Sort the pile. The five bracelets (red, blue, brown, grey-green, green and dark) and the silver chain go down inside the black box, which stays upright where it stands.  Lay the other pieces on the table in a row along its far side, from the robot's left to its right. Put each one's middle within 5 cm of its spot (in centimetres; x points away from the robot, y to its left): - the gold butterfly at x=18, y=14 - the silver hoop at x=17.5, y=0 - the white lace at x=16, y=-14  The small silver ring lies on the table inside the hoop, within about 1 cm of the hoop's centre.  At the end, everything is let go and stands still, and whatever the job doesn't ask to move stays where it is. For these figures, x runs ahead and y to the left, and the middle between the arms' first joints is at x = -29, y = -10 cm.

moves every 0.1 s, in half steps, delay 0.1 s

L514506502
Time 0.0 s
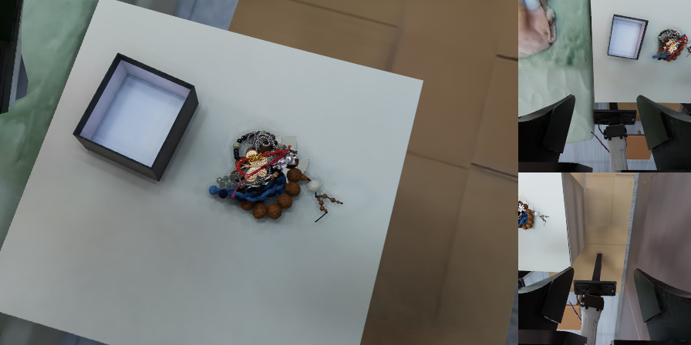C575 R574615263511589545597501474087 L444617301510589544596504472087

L529512504502504501500
L565530500499514502485
L593540496497522501485
L618548490496530500479
L627552489495534502487
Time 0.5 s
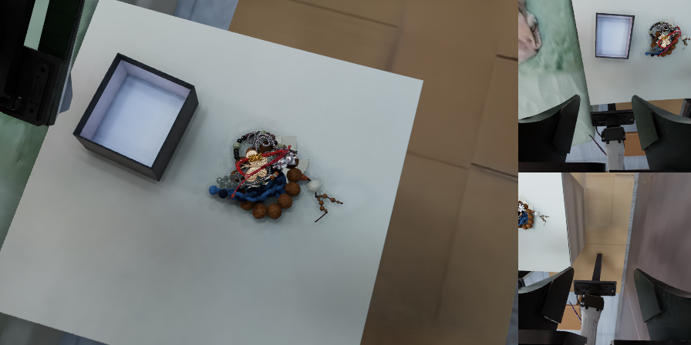C575 R574615263511589545597501474087 L459625299515591538591503458068

L631560489494536504482
L631568493493538506489
L630578497492538508482
L627580498492540508488
L619590501494544508479
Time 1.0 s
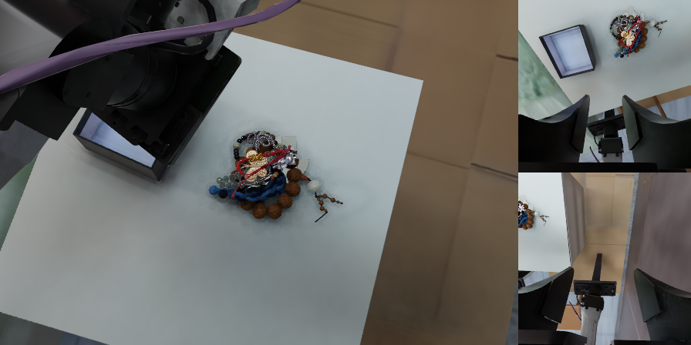C575 R574615263511589545597501474087 L483637295521594527575503434042

L610600502494548508486
L583600505494544508483
L561596509494538508490
L534574506493524506494
L518556499494514504500
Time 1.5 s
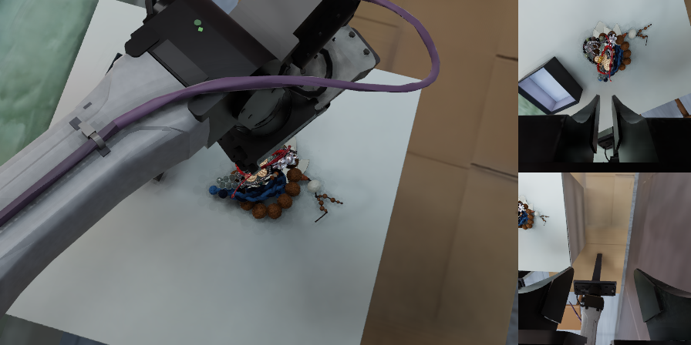C575 R574615263511589545597501474087 L501659296518597517556504417016

L509532493496508500500
L508516491496506500500
L508508491496506498500
L507506490496506500500
L505506489494506499500
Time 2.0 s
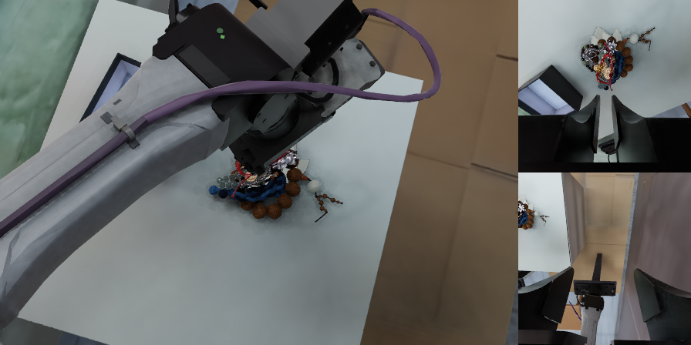C575 R574615263511589545597501474087 L501662297518597517555504417016

L503506488493506501500
L503506488493504501500
L500506489495504502500
L499502493
L498498495
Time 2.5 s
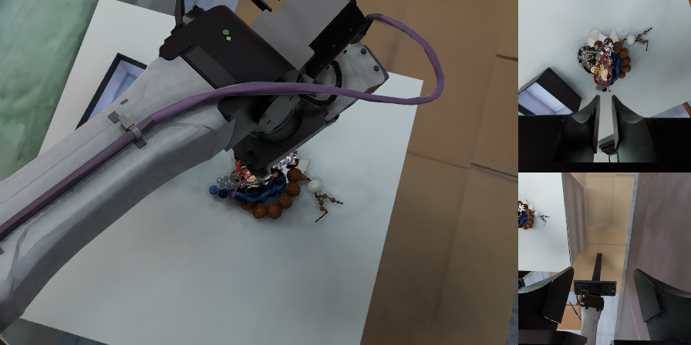C575 R574615263511589545597501474087 L502663296519597515553503415016

L497498497
L496498498
L496498498
hold
hold
hold
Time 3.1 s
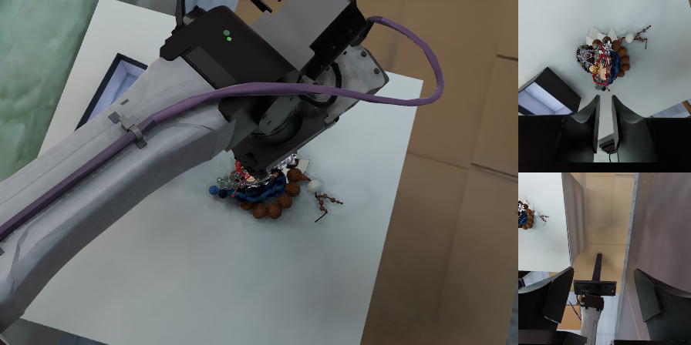C575 R574615263511589545597501474087 L502663295519597514552502415016

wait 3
L508508508503498497500
L514520513504498495500
L518540514504498495500
L520562513
L518568508
L517562507501498498500
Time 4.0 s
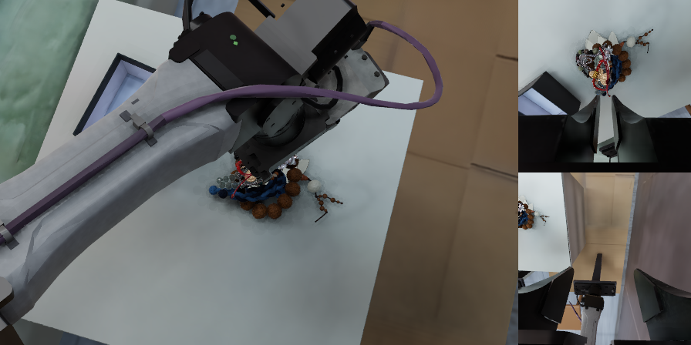C575 R574615263511589545597501474087 L503669296518597514552502415016

L515546506
L512538507503498497500
L507528503
L507522503
L506516502
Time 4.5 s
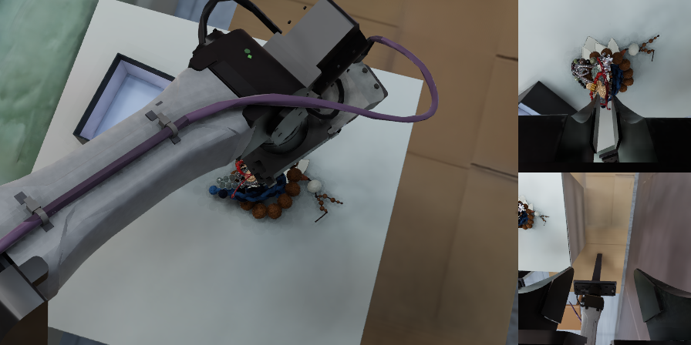C575 R574615263511589545597501474087 L504674296518597514552502415016

L504514500
L503514499
L503514499
L502512501500498500484
L503506503501498498484
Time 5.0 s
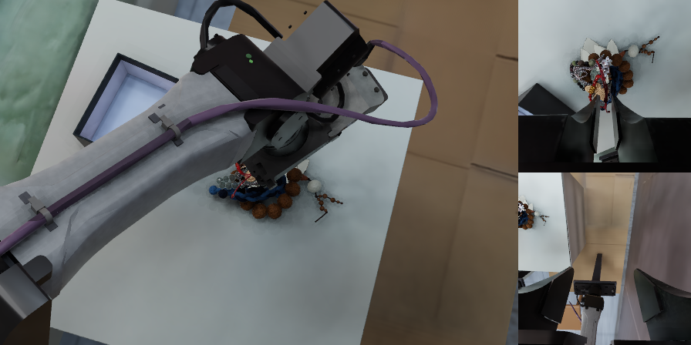C575 R574615263511589545597501474087 L504675296518597514552502414011

L501502503500498500494
hold
hold
hold
hold
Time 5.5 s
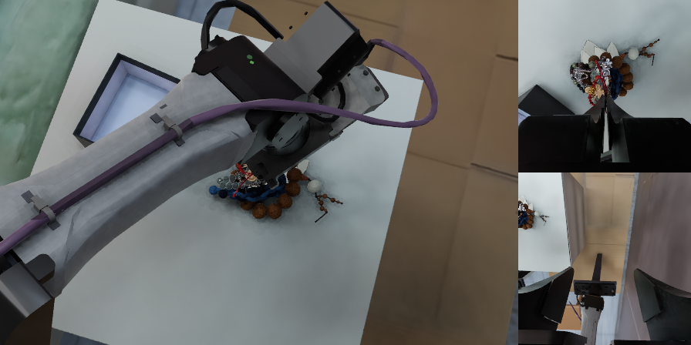C575 R574615263511589545597501474087 L505676296519597514552502415002

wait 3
L498488499
L497476497
L496454500496490498498
L492432503495480496498
L470424515493464491498
L444430519488450486498
L409438530486438481498
L396434540487434475498
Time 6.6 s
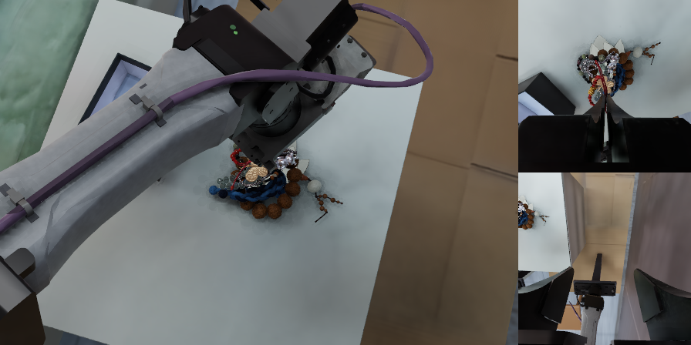C575 R574615263511589545597501474087 L501670300519597513566498425002

L397438536492436473498
L404450531492438473498
L406464531496442474498
L406470540501444472498
L427482534506452476498
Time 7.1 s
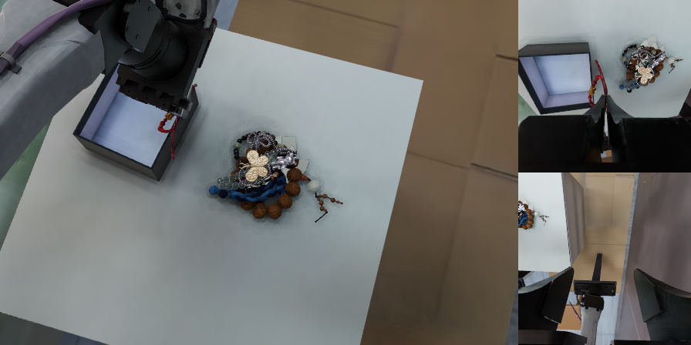C575 R574615263511589545597501474087 L477665311523596517593484466002

L452490530511460479498
L484500513510478482498
L501504503510492487498
L507490503511498490498
L508478508512500492498
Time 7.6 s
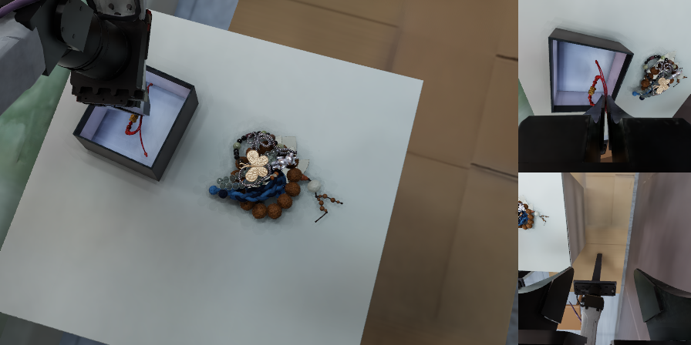C575 R574615263511589545597501474087 L470671312524595518596479483002

L508468512513500490498
L507468509512500492498
L506468507512500492498
L506468507512500492498
L504472506509500493498
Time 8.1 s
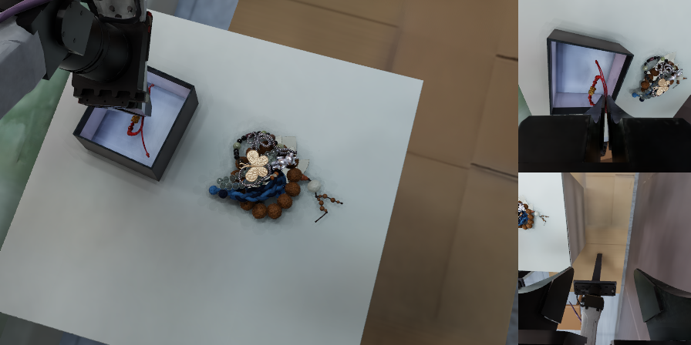C575 R574615263511589545597501474087 L471669313526594521596478482002

L503482503506500496498
L499496502
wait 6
L497508501500500500498
L497516503503500499498
L497524501503502499498
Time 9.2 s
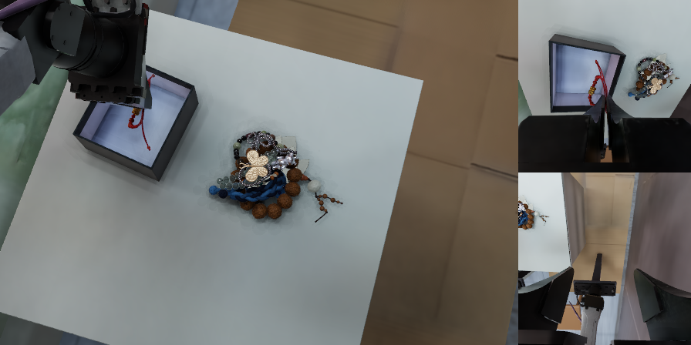C575 R574615263511589545597501474087 L471667313528593524595476482002

L498526499
L504526500503516499498
L506528501504528500498
L510538498502542501498
L513554495497550501498
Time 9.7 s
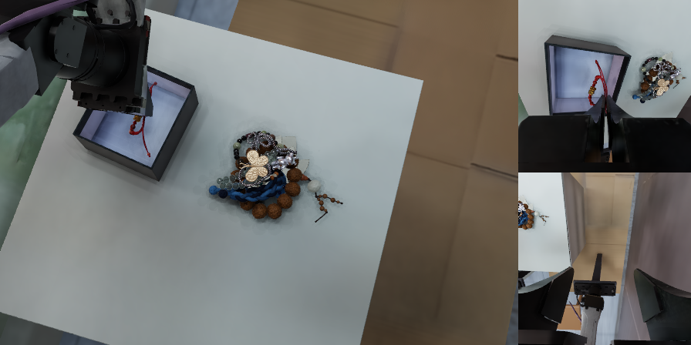C575 R574615263511589545597501474087 L471671313530592524594476474002

L516560494495552502498
L516558494495552502498
L515544496497538501498
L514534497497528501498
L513524499497518501498
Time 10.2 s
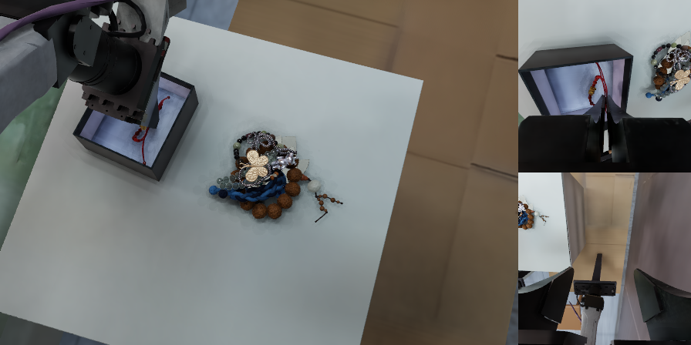C575 R574615263511589545597501474087 L471679312534593515586476455002

L512522498497514501498
L512518498497510501498
L512516498497510501498
L511516496497508501514
L511516496496508500509
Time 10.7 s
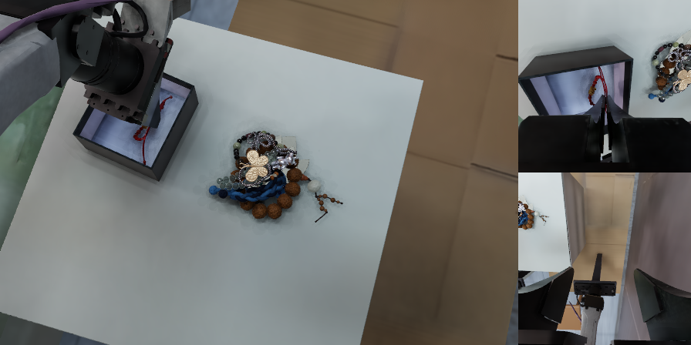C575 R574615263511589545597501474087 L471680312534593514585476453003

L508514497496508500507
L505508498
hold
L503492503
L501494503
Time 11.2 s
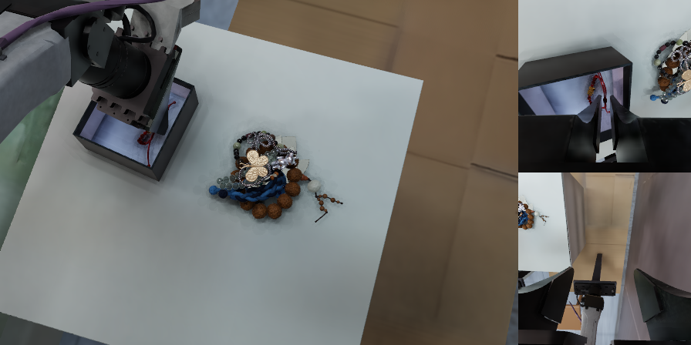C575 R574615263511589545597501474087 L472682311534593511583475450011

hold
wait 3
L497482497499498502500
L496466494497496501500
L504428491499482508500
L512396483500466515500
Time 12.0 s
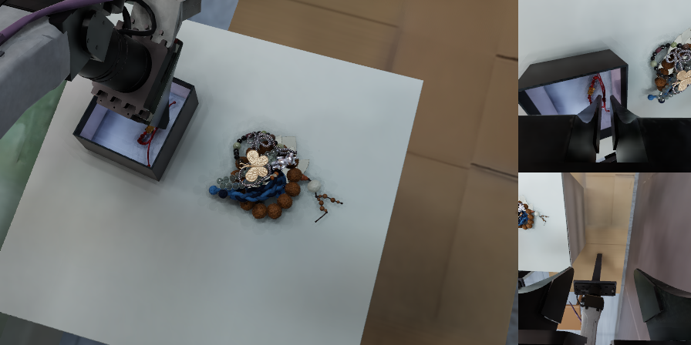C575 R574615263511589545597501474087 L473680313535593512583475450011

L544388462504446526510
L572390444507430534510
L592422428504426537514
L594454427502424536508
L569492447500424535511
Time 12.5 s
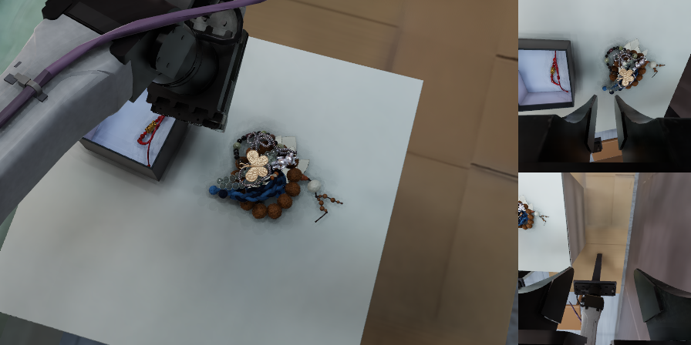C575 R574615263511589545597501474087 L496660302519596521595488470028

L547524468500426535507
L508548491500442530500
L482550507503458523500
L470528515506472516500
L470516513506482511500
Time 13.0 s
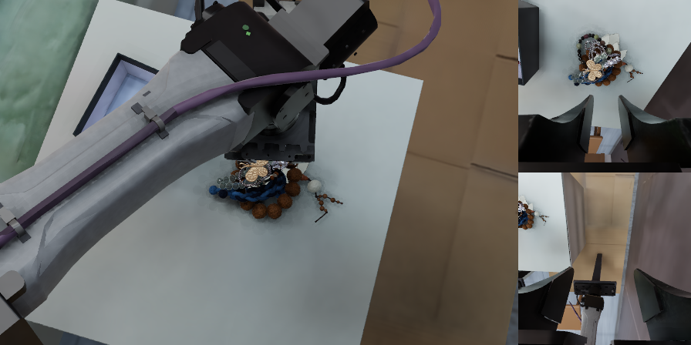C575 R574615263511589545597501474087 L506665297503598522600498493035

L473516512504486511500
L473516512504488511500
L473516512504488511500
L473516512504488511500
L478512510504490511500
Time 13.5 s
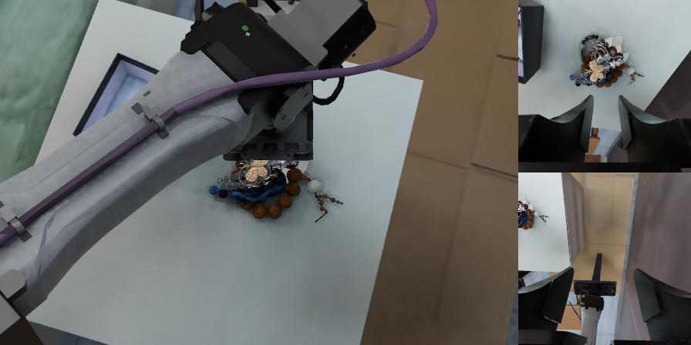C575 R574615263511589545597501474087 L504666297500597522600501498035

L485508509504494506500
L494504504
L497504501
hold
hold
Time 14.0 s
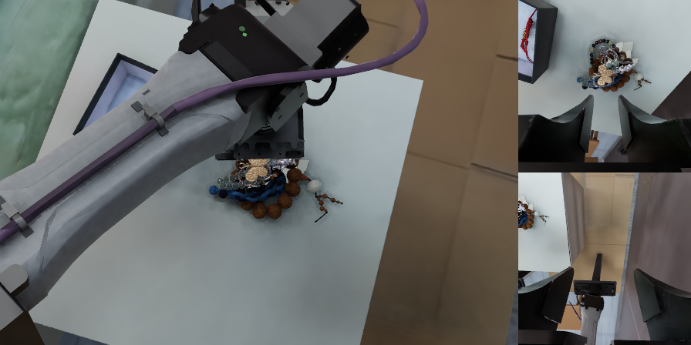C575 R574615263511589545597501474087 L502667298496597524600504501035

hold
L505510509501500498500
L508522517504500495500
L506544522
L504560526503498497500
L505558524
L506550522502502496500
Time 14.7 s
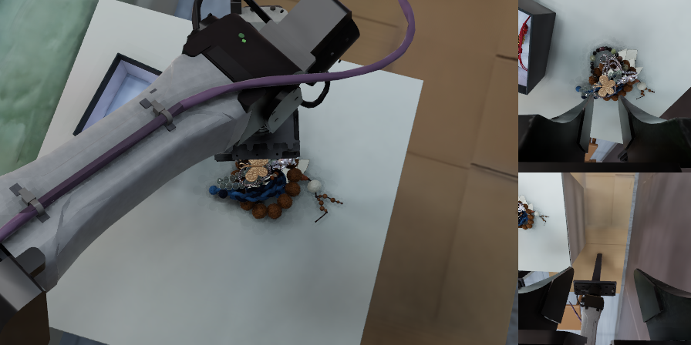C575 R574615263511589545597501474087 L501675301495597523600504503035

L504534515501502498500
L504526511
L504516506
L504508502
L505502504
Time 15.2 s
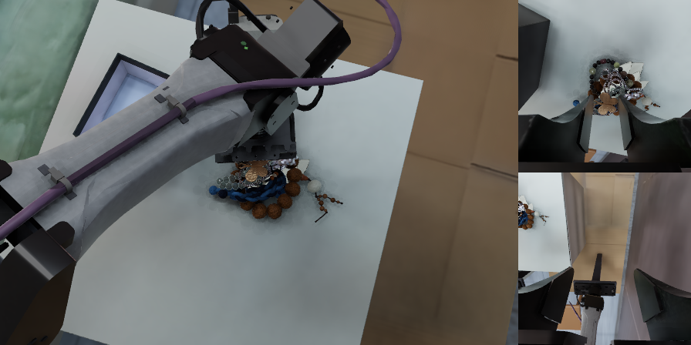C575 R574615263511589545597501474087 L501681302495597524600504504035

L506500502
L504500502
hold
L504500502500504500495
L502500501498504499495
L502500501498502499492
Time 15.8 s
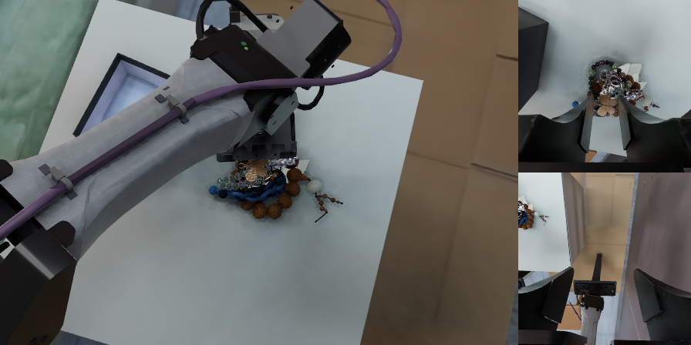C575 R574615263511589545597501474087 L501681302495597524600504503030

L502498501498502499492
L503498499498502499492
L504498500501500498492
L504498500501500498495
L504498500501500498495
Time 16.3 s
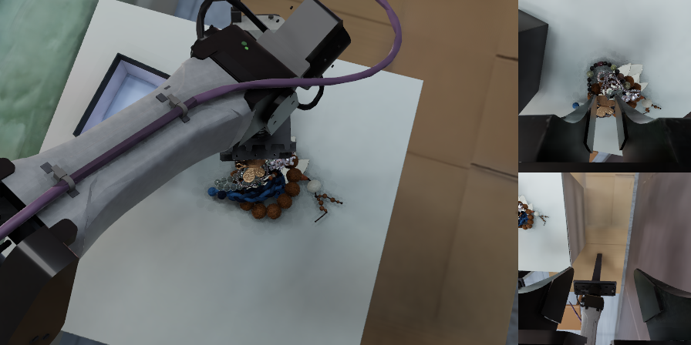C575 R574615263511589545597501474087 L501681302495597524600504502025

L504498500499500497506
L503498499
L503498499
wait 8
L500486500
L498474499499500502500
L491452511499504502500
L481432520499508502500
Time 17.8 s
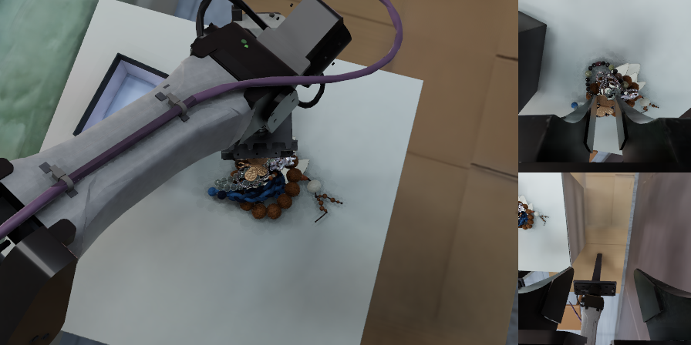C575 R574615263511589545597501474087 L502680303497597524600503502025

L448438550498512504500
L422450571495516507500
L404466587494520508500
L401478593492524509500
L408494587490530509500
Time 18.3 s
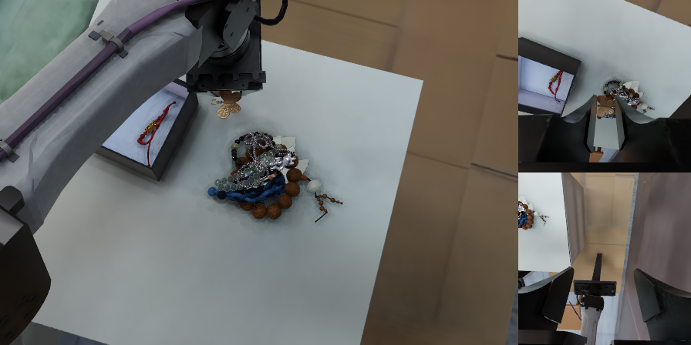C575 R574615263511589545597501474087 L492668320500596528600500499025

L414500585490534509500
L419520587493540506500
L424538591496546505500
L442572573498542506500
L460594557498536504500
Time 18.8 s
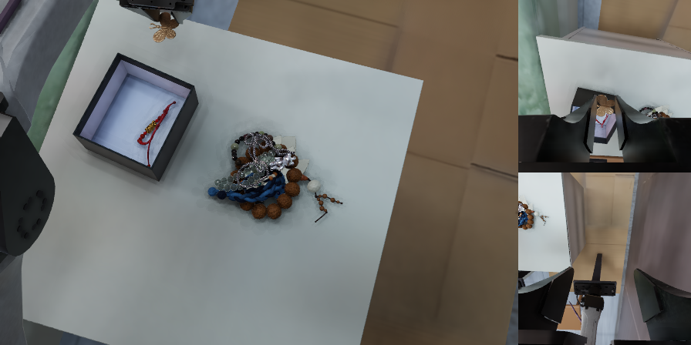C575 R574615263511589545597501474087 L474670343503596528599502484025

L484596526497526503500
L497592512497516501500
L504574495496510500500
L504560491496506500500
L505538493
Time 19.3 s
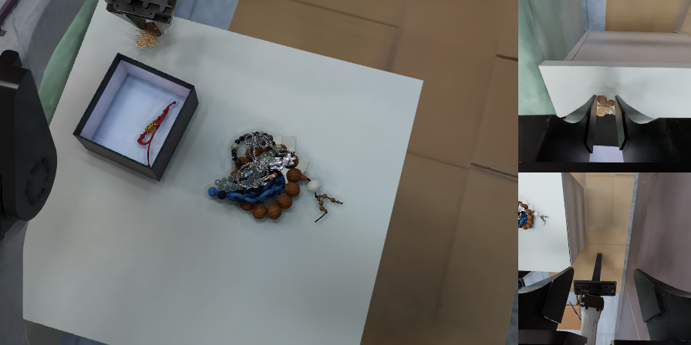C575 R574615263511589545597501474087 L468685346504597524596503473025

L506528496
L508520497
L507520494
L506520492497504501514
L504520491495504502514
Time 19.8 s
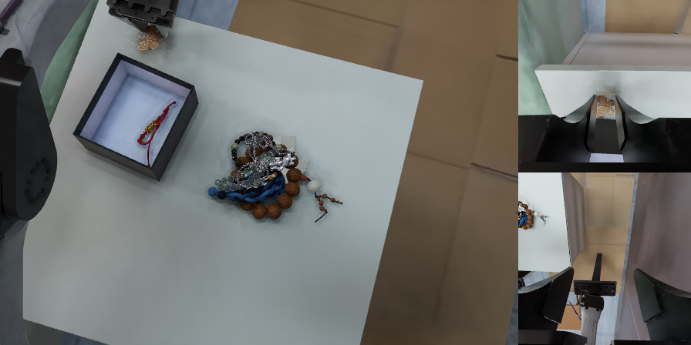C575 R574615263511589545597501474087 L469687347504597525596503473027

L503516493496502500510
L502510496
L502504496
hold
hold
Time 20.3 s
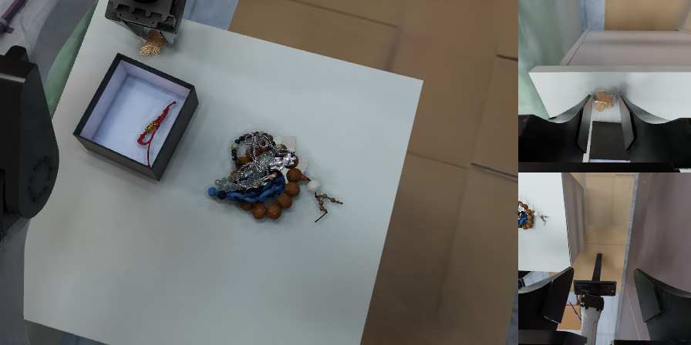C575 R574615263511589545597501474087 L469689345504597523596502472038

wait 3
L501484498
L501470498499500502500
L514444493499504502500
L529418488500508500500
L567416470502514501500
L598424449499518502500
L612428422497526501500
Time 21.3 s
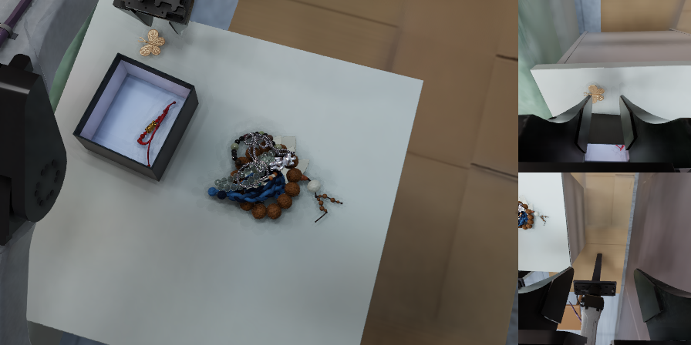C575 R574615263511589545597501474087 L475683345506597523594502467038

L611416413502528501500
L583408398504528500500
L560400386508528497500
L529404371507526499500
L517412368508526497500
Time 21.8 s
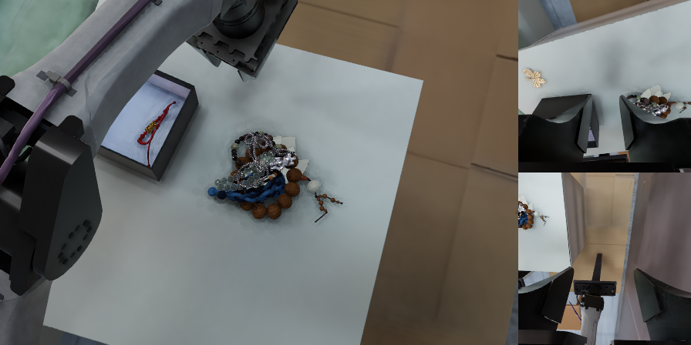C575 R574615263511589545597501474087 L495675325509598518584502446038

L512424370509524495500
L512432377509524495500
L517454405509522493500
L522476429510520491500
L514498462509512493500
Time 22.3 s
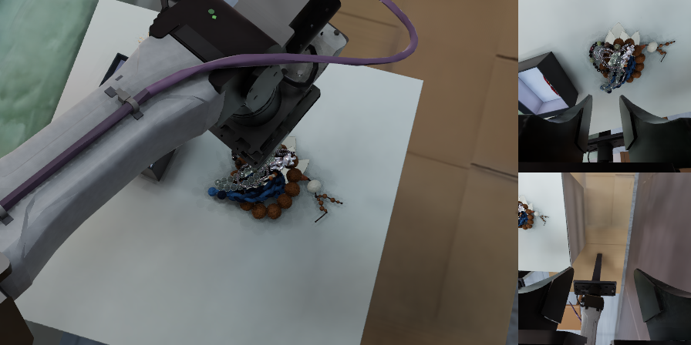C575 R574615263511589545597501474087 L498667297512598516572502431038

L506506485506506496500
L505494504507502494500
L507482509509500493500
L505480509508500492500
L502480505507498494500
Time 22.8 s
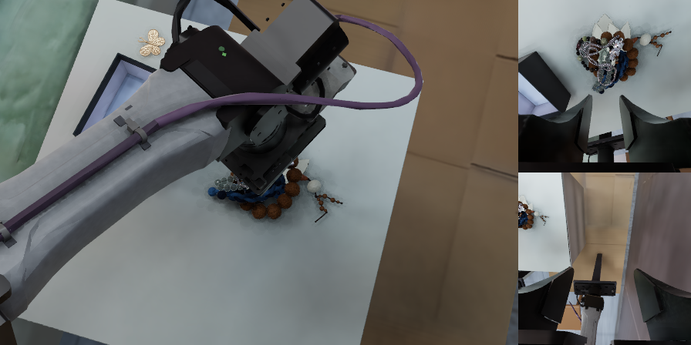C575 R574615263511589545597501474087 L499670294513598516570502429038

L500478504506498496500
L501478503506500496500
L499478502506498496500
L499480502504498495500
L499484502
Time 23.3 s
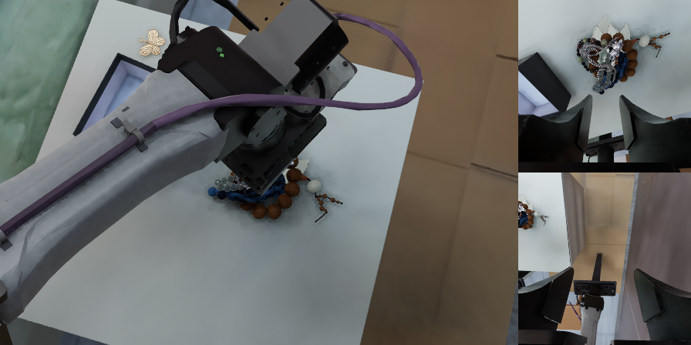C575 R574615263511589545597501474087 L499669295514597517570502429038

L499494502
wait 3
L507512505503500499500
L514522513503498497500
L517546516
L518564519
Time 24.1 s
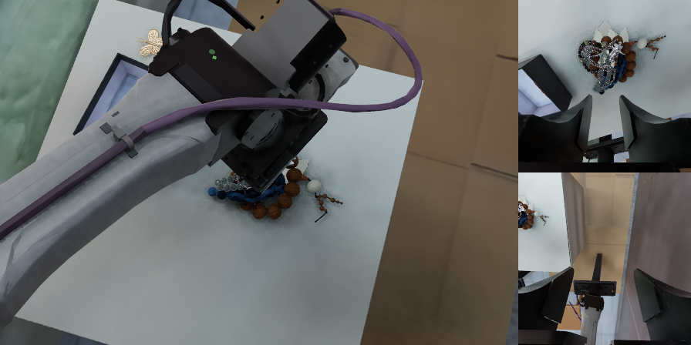C575 R574615263511589545597501474087 L500668295516597519570503429038

L514572513
L510574511497498503500
L508564508496498505500
L507556505496498505500
L503544503496498505500
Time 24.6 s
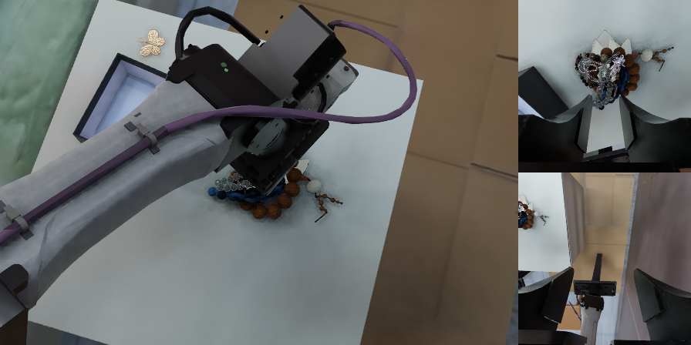C575 R574615263511589545597501474087 L501677297517597520570503429038

L500536500496498505500
L500530500496498505500
L498528499496498505500
L499528497496498505500
L499528497496498505500
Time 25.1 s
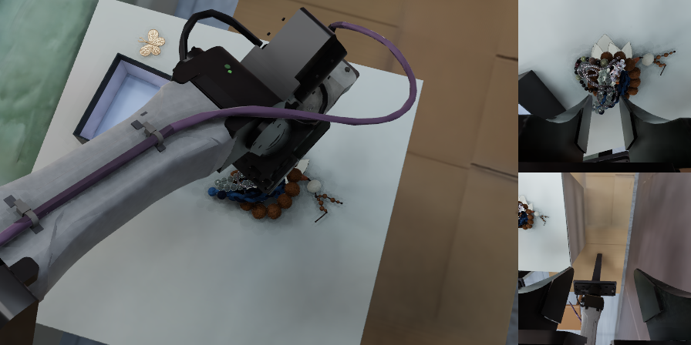C575 R574615263511589545597501474087 L502678297517597520570502429038

L499526497496498505462
L499516497498498504462
L500506500499498502478
L498504499
hold
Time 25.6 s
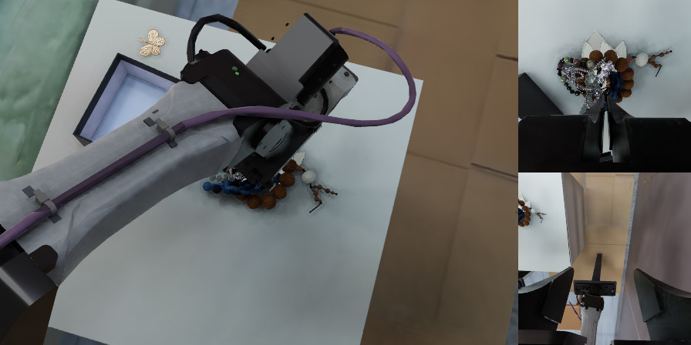C575 R574615263511589545597501474087 L502681297515597518571502430004

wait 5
L496488498
L494476498
L492442499
L491408501502496501497
L461382516505490498497
L431368529509484495497
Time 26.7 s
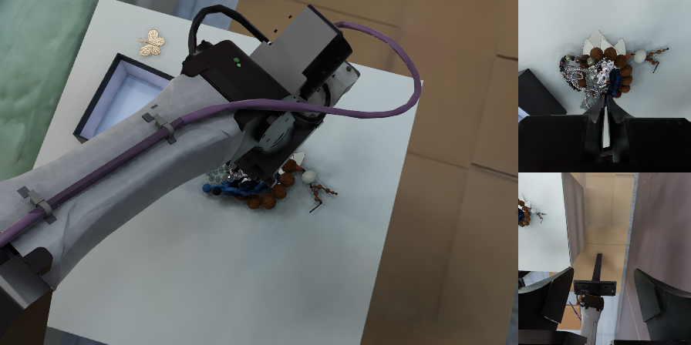C575 R574615263511589545597501474087 L502677297515597518571502430004

L389392540511484494497
L367414556515488491497
L360448557515492491497
L363478550512496492497
L394502539510498491497
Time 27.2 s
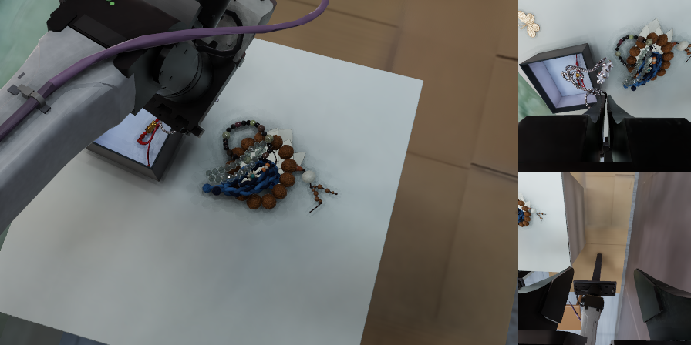C575 R574615263511589545597501474087 L480665308512596524581504442004

L425512538516498489497
L466510523513502490497
L491504511513506490497
L506486511513508490497
L509478510513508490497
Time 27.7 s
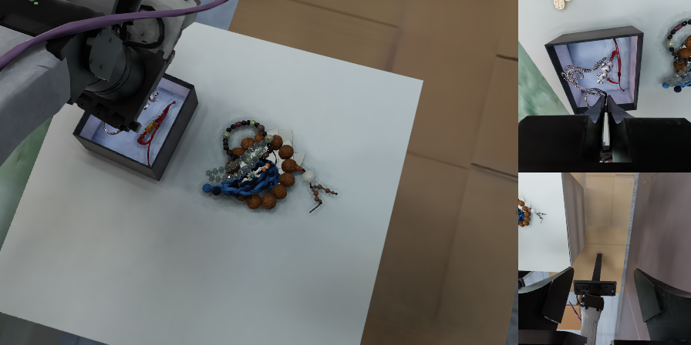C575 R574615263511589545597501474087 L465675310509597523585504447004

L510470513513508490497
L510470511513506490497
L509470508511506490497
L509470508511506490497
L508472508510506491497
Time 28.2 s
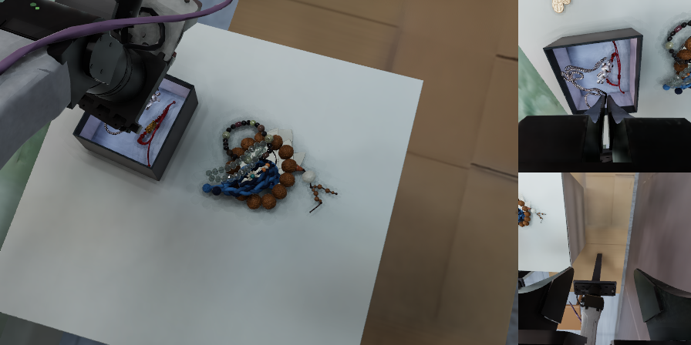C575 R574615263511589545597501474087 L466673310512596525584503446004

L507478505507504494497
L503490503
hold
hold
hold
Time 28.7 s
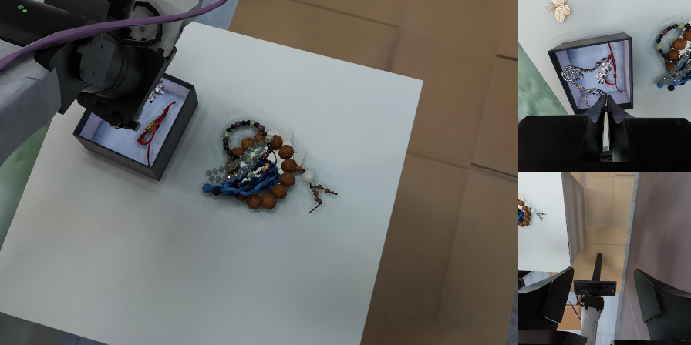C575 R574615263511589545597501474087 L467671311515595527583503444003

hold
L501514509503502499497
L502528516507504499497
L502544516504504500497
L502556512
L502554510497502501497
L500554504495500502497
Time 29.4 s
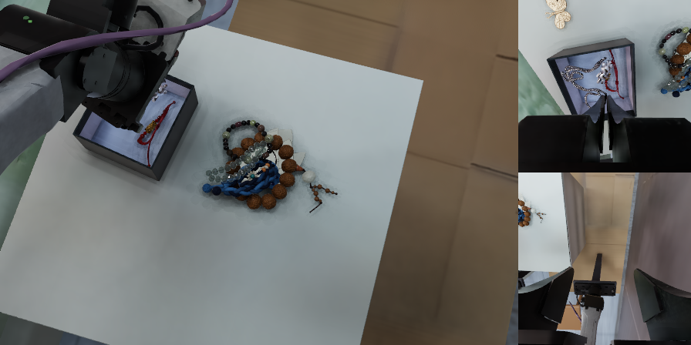C575 R574615263511589545597501474087 L467674313516594530582504443003

L500544500493500501497
L499532497495500502497
L498526499
L497526497495500502497
L498526495495500502514
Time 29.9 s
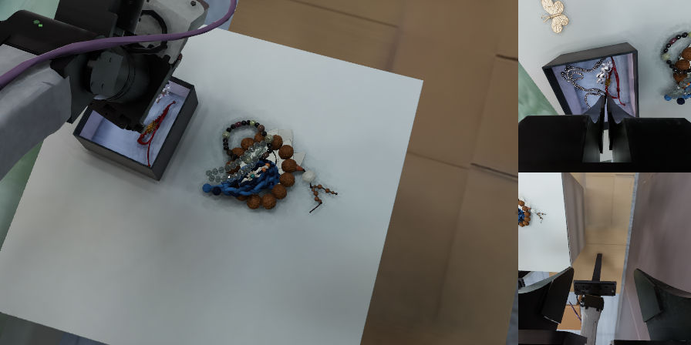C575 R574615263511589545597501474087 L467677314517594531582504443003

L496526494492500503509
L498522495493500501507
L497514497
L499504497
hold
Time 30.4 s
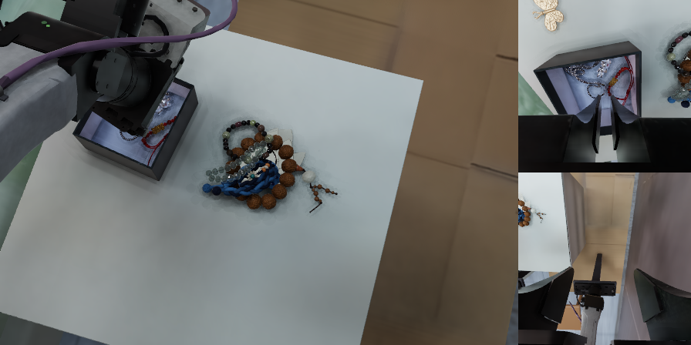C575 R574615263511589545597501474087 L467680313516595528582503443012

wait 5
L497486497
L498468495497500501500
L513434486496500505500
L528398481494502504500
L569394466496504505508
L601410441493504506508
L618442418490502509511
